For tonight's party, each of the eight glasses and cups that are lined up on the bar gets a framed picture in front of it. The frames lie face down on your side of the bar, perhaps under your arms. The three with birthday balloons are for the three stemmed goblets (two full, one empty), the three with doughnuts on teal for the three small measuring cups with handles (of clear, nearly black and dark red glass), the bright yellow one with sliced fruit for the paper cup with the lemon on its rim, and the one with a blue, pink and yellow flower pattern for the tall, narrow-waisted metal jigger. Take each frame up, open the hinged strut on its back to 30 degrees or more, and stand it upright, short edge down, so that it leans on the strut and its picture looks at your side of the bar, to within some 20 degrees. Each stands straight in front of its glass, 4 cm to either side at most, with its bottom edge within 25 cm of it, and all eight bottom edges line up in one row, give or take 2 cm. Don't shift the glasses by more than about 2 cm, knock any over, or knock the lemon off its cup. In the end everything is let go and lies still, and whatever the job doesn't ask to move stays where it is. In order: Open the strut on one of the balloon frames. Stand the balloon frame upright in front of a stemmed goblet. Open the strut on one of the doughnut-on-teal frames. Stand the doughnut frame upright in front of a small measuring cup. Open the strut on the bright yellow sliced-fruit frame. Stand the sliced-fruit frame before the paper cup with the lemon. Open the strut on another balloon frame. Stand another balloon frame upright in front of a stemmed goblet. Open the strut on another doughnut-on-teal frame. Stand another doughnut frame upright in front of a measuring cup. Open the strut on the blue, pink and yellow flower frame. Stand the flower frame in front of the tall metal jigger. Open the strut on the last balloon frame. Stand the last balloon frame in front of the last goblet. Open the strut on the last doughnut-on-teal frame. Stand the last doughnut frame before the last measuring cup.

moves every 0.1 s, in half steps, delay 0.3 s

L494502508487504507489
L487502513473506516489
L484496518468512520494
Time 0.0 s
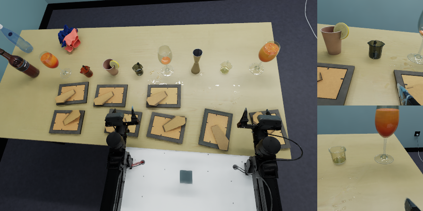C569 R582701310509509599599509490088 L428704320501513599600493500088

L484500520468514522500
L484506520466516522500
L482506520466518522500
L476504522468518520500
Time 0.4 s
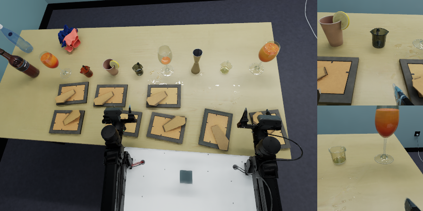C569 R582701310509509599599509490088 L425705322502531595600501498078

L476506522468520520500
L474506520468520520500
L474506520468520520500
L471508519465522518500
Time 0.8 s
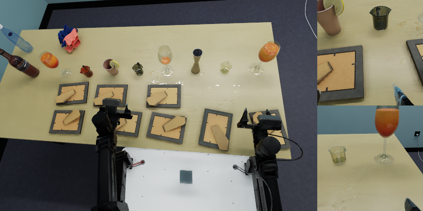C569 R582701310509509599599509490088 L421706327506553585599511487078

L471510517465522518500
L471510517467524516500
L469510515467522516500
L464512514465522516500
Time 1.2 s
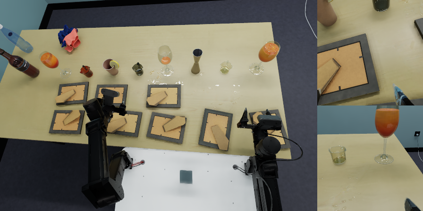C569 R582701310509509599599509490088 L416707331508569572595517474078

L464512512465522518500
L464512512465522516500
L466510512465524516500
L465510510464524514500
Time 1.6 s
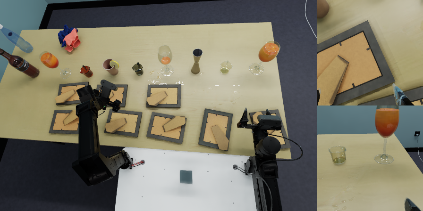C569 R582701310509509599599509490088 L408708337509585552587518455078

L465508508464524514500
L464508506462524515500
L464508506462524515500
L479506497475514508500
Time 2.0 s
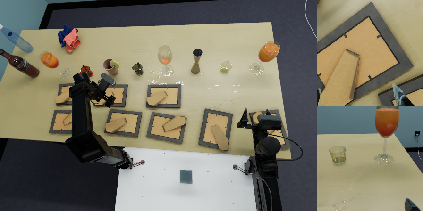C569 R582701310509509599599509490088 L401710341506595532578516440078

L485506495477514507500
L482502500477514507500
L480504503477514509500
L488502494484510504500
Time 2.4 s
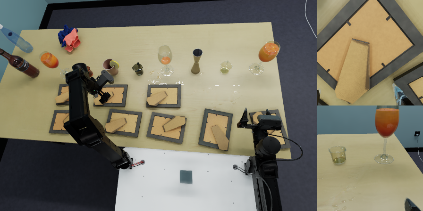C569 R582701310509509599599509490088 L395711344501599514570509429078

L490500494486508503500
L491500496484508504500
L489502496485510506500
L488502494484510504500
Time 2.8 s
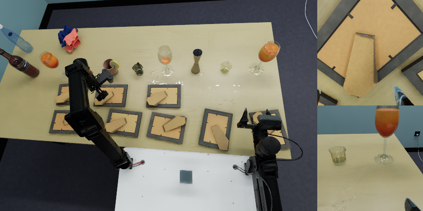C569 R582701310509509599599509490088 L392712346497600504564505424078

L489500496484510504500
L490500494486508503500
L498500490490504502500
L502498489494502501500
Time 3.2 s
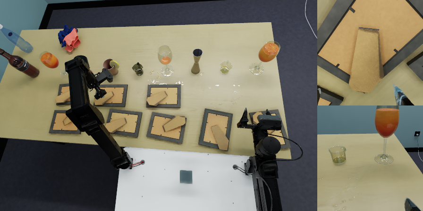C569 R582701310509509599599509490088 L389713348493600497560501420078

L502496489
L502496491
L502498491
L501498494
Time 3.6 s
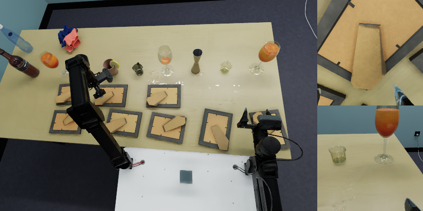C569 R582701310509509599599509490088 L388713348492599494558500418078

L499498496
hold
hold
hold
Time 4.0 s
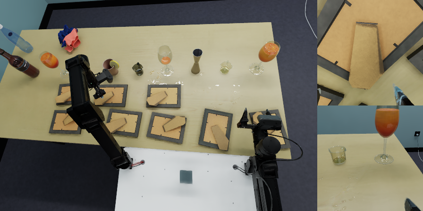C569 R582701310509509599599509490088 L388713347492599492558498418078

hold
L500526500502500498500
L500552500503500495500
L501540504
L497534507507498496500
L499538506505498497500
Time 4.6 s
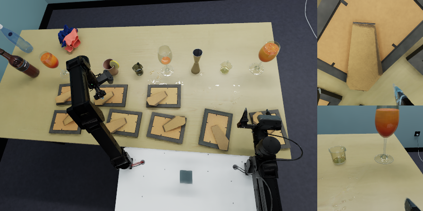C569 R582701310509509599599509490088 L388716346493599491557497418078

L499542504505498495500
L499526506505498497500
L499524504
L499524504
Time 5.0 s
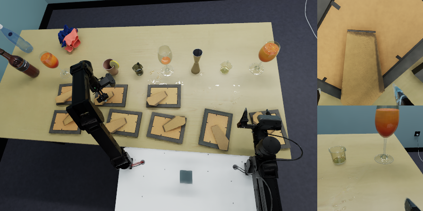C569 R582701310509509599599509490088 L388724346495600493557497418078

L501522504
L499520504
L500522502
L500522502
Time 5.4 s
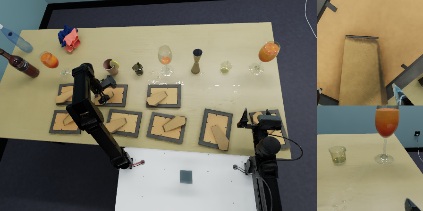C569 R582701310509509599599509490088 L388728346495600494558498418078

L500522502
L500520502
L500516502
L500516502
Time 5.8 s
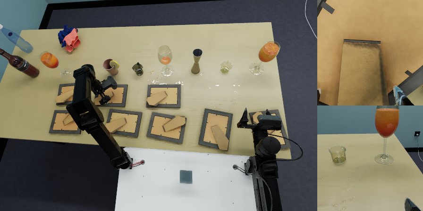C569 R582701310509509599599509490088 L388731346495600495558499418078

L500516502
L500516502
L500516502
L500516502
L500516502
L500516502
L500516502
L500516502
L500516502
L500516502
L500516502
L500516502499500496460
L500516502499500496460
L502516500499498496460
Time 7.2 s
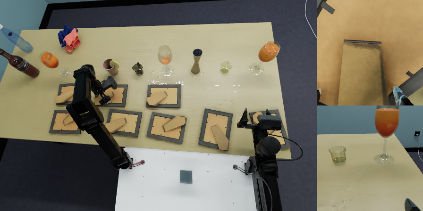C569 R582701310509509599599509490088 L388731346495600495558499418077

L500510498500498498460
L502508502500500498460
L500510500500500498460
L502510500
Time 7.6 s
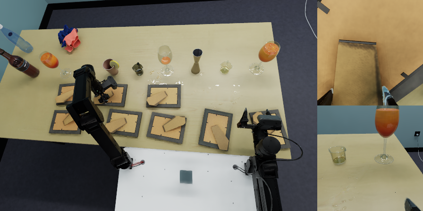C569 R582701310509509599599509490088 L388731347495600495558499418052

L502510500
L502510500
L502510500
L502480500
L500450500
L502454500
L506458501
L514458499503498497490
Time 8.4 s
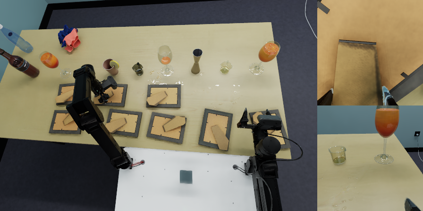C569 R582701310509509599599509490088 L388731346495600495558498418052

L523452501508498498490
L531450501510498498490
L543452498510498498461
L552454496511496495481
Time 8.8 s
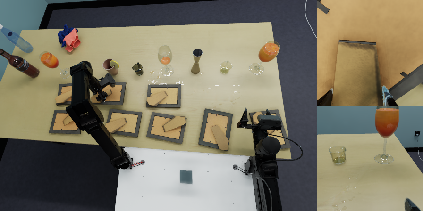C569 R582701310509509599599509490088 L389723346496600494558497418046

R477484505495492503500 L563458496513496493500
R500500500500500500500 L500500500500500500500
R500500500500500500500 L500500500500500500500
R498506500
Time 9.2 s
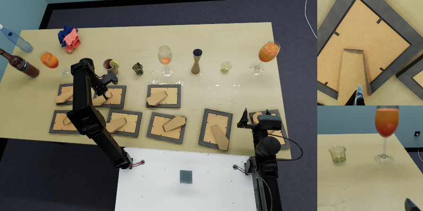C569 R582701310509509599599509490088 L396715346497600500558502418000

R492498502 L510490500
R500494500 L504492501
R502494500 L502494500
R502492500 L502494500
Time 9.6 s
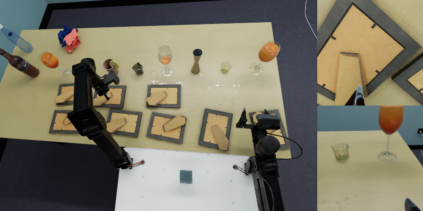C569 R581702311507511599599509492088 L399714346497600501557502418000

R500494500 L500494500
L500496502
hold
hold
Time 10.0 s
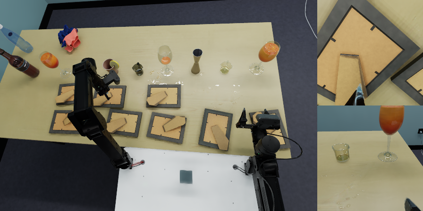C569 R581702311507511599599509492088 L399714346498600501557502418000

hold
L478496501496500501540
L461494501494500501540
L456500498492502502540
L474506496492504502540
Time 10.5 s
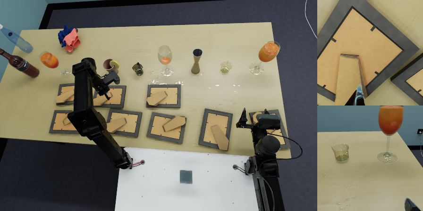C569 R581702311507511599599509492088 L399713346498600502558503418006

L481504496494504501532
L479502497494504501517
L477504497494502501500
L479504497494502501500
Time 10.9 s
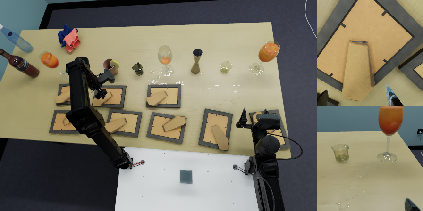C569 R581702311507511599599509492088 L393712346498600499558501419067

L483504498494504501500
L483504498495504503500
L483506498495502503500
L483504498
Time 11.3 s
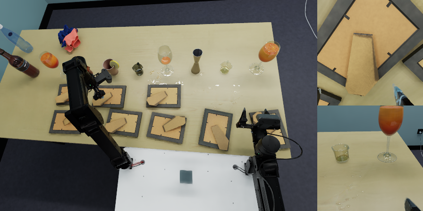C569 R581702311507511599599509492088 L389711346497600498558500419077

L489504498
L495506497
L498506498
L498506498
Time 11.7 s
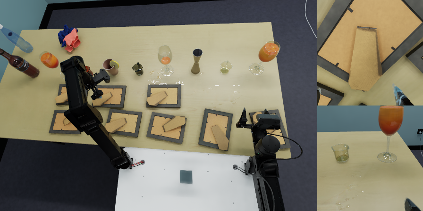C569 R581702311507511599599509492088 L386711346496600497558499419077

L498506498
L498508498
L500506498
hold
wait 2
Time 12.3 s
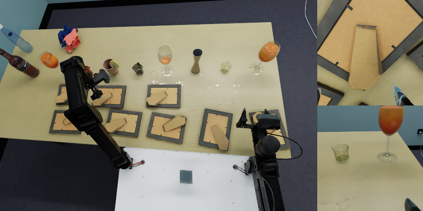C569 R581702311507511599599509492088 L386711346496600496558499418077

hold
L500528500
L500556500
L498538502
L497530507502500502500
L499534504
